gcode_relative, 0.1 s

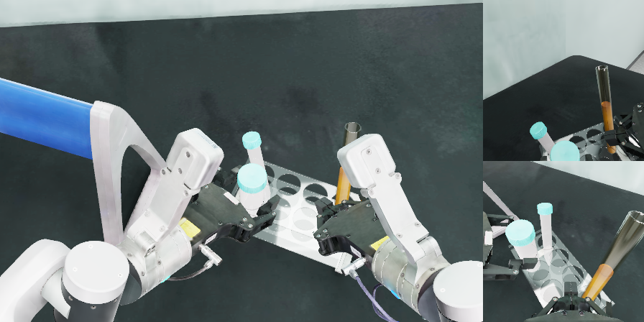R 464 -81 85, 71 42 -57, 51 -86 0, 0. L 482 8 98, 65 -63 -42, -70 -72 0, 51. Camera 104 26 849, 49 -1 -87, -2 -100 0

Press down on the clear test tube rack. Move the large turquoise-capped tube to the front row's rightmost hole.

T1 G91 G1 X0.0 Y0.0 Z-0.9 A0.0 B0.0 C0.0 S0.3
T2 G91 G1 X0.0 Y0.0 Z0.0 A0.0 B0.0 C0.0 S51.6
